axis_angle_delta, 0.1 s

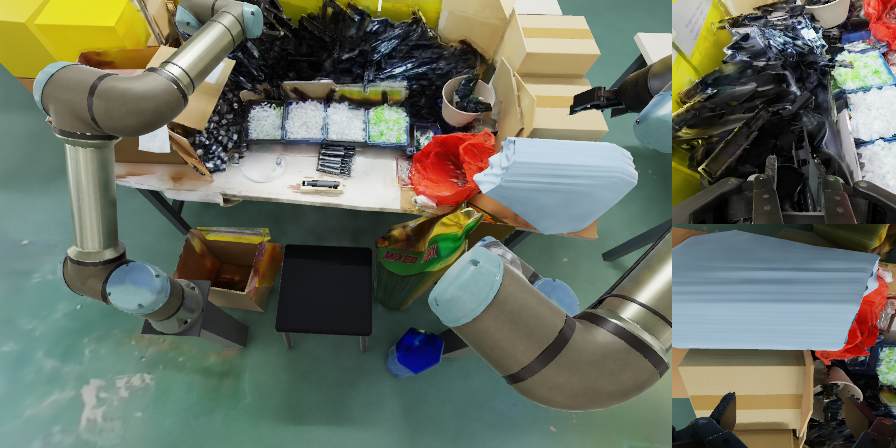R 378 -529 424, 48 3 -88, -1 100 3, 88. L 816 204 300, 17 -70 -69, -94 9 -32, 31. Camera -189 0 972, 44 3 -90, 5 -100 -1

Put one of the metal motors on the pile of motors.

left position: 0.0 0.2 1.5; rotation: -0.42 -0.91 0.00 0.4; gripper: 3.1
